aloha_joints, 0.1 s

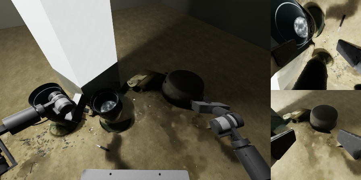R joints 112 -91 74 78 -10 -52 -157, 630 -397 448, 76 0 -65, -3 -100 -4, 86. L joints -119 -73 143 -70 -27 59 62, 610 324 359, 32 -13 -94, -92 22 -34, 86. Torso joints 240. Base. Head 0 48. Camera 151 -1 1102, 67 0 -75, 0 -100 0
[-2.078, -1.273, 2.500, -1.224, -0.470, 1.035, 1.082, 1.00, 1.956, -1.580, 1.299, 1.358, -0.171, -0.901, -2.747, 1.00, 0.240, 0.000, 0.000, 0.000, 0.000, 0.846]

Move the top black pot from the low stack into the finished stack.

[-2.078, -1.273, 2.500, -1.224, -0.470, 1.035, 1.082, 1.00, 1.956, -1.580, 1.299, 1.358, -0.171, -0.901, -2.747, 1.00, 0.240, 0.010, -0.001, -0.018, 0.000, 0.846]
